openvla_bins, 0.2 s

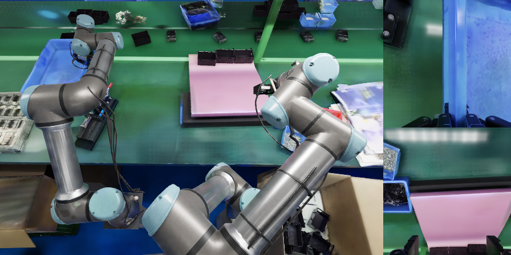R 295 -131 777, -2 1 100, -100 -2 -2, 87. L -621 -361 1199, -40 45 80, -91 -21 -35, 15. Camera 1039, 0 -49 -87

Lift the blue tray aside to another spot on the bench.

128 128 128 128 128 128 253 129 140 150 128 129 128 1
